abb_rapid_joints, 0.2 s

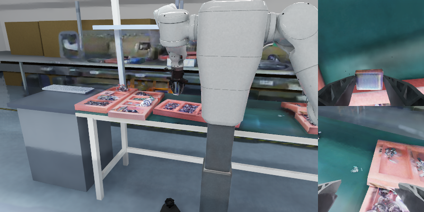R joints -111 -67 138 -113 -3 38 69, 356 -418 166, 74 28 -61, 36 -93 0, 79. L joints 163 70 -105 -61 -136 39 -7, 537 302 73, 12 3 -99, -26 -96 -6, 37. Camera -859 0 464, 91 28 -32, 29 -96 0
T_ROB_R: MoveAbsJ [-111.2,-66.5,137.8,-112.7,-2.7,38.1,69.2], vmax, fine, tool0;
T_ROB_R: g_MoveTo 78.8;
T_ROB_L: MoveAbsJ [163.3,69.6,-104.7,-60.9,-136.3,39.3,-7.5], vmax, fine, tool0;
T_ROB_L: g_MoveTo 36.6;

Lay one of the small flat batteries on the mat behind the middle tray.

T_ROB_L: MoveAbsJ [166.2,77.0,-106.4,-59.2,-146.6,41.5,-1.7], vmax, fine, tool0;
T_ROB_L: g_MoveTo 0.0;
